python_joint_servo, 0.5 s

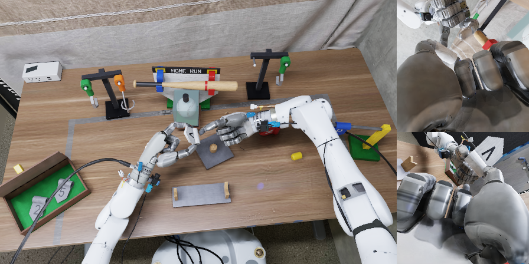R joints -17 -27 -26 -69 32 -59 63, 542 -9 223, -44 87 23, -22 -35 91, 38, tips -52 -136 240, -48 -183 240, -21 -138 141, 0 -139 138, 20 -145 131. L joints 45 29 32 -68 -6 -54 -3, 522 34 227, 6 -100 -5, 97 5 24, 42, tips -54 136 236, -54 190 237, -21 140 139, 0 142 135, 20 148 127. Camera 115 69 1030, 47 -6 -88, -13 -99 0
right.servo_j([-0.296, -0.472, -0.455, -1.207, 0.564, -1.030, 1.093])
right.gripper.move(0.038)
right.move_thumb(-0.052, -0.136, 0.240)
right.move_index(-0.048, -0.183, 0.240)
right.move_middle(-0.021, -0.138, 0.141)
right.move_ring(0.000, -0.139, 0.138)
right.move_little(0.020, -0.145, 0.131)
left.servo_j([0.792, 0.502, 0.551, -1.184, -0.110, -0.937, -0.047])
left.gripper.move(0.042)
left.move_thumb(-0.054, 0.136, 0.236)
left.move_index(-0.054, 0.190, 0.237)
left.move_middle(-0.021, 0.140, 0.139)
left.move_ring(0.000, 0.142, 0.135)
left.move_little(0.020, 0.148, 0.127)

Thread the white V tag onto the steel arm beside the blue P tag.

right.servo_j([-0.323, -0.452, -0.456, -1.313, 0.649, -1.101, 0.993])
left.gripper.move(0.000)
left.move_thumb(-0.055, 0.136, 0.236)
left.move_index(-0.054, 0.189, 0.237)
